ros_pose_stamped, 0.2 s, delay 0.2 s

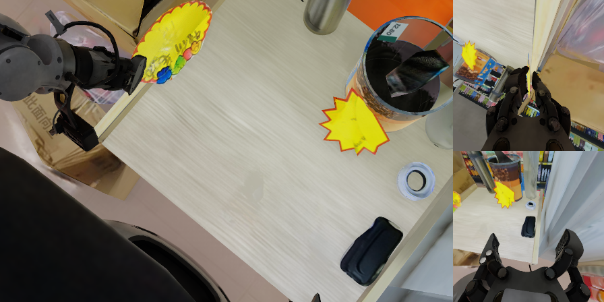R 252 -244 143, 96 14 -26, 15 -99 2, 121. L 336 249 71, 51 -36 -78, -1 91 -42, 6. Camera 210 -40 1023, 12 10 -99, 63 -78 0
right_pose: {position: {x: 0.2519, y: -0.2442, z: 0.1430}, orientation: {x: -0.790, y: -0.062, z: -0.608, w: 0.038}}
right_gripper: {position: 0.1206}
left_pose: {position: {x: 0.3363, y: 0.2486, z: 0.0706}, orientation: {x: -0.064, y: 0.942, z: -0.207, w: 0.258}}
left_gripper: {position: 0.0056}

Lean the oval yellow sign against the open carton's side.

left_pose: {position: {x: 0.3362, y: 0.2474, z: 0.0717}, orientation: {x: -0.061, y: 0.941, z: -0.212, w: 0.257}}
left_gripper: {position: 0.0241}
